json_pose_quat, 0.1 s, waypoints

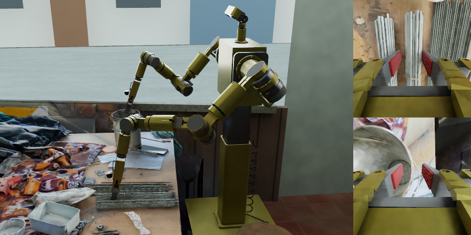R 595 -299 202, 34 -2 -94, -8 -100 -1, 40. L 648 383 29, 21 -1 -98, -5 -100 0, 44. Camera 520 1838 926, -10 -93 -34, -99 10 0
{"right": {"position": [0.595, -0.299, 0.202], "rotation": [0.003, 0.984, -0.042, 0.175], "gripper": 0.040}, "left": {"position": [0.648, 0.383, 0.029], "rotation": [0.003, 0.994, -0.023, 0.104], "gripper": 0.044}}

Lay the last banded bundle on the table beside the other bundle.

{"right": {"position": [0.586, -0.305, 0.230], "rotation": [0.006, 0.984, -0.043, 0.176], "gripper": 0.041}, "left": {"position": [0.644, 0.375, 0.056], "rotation": [0.000, 0.995, -0.023, 0.101], "gripper": 0.045}}
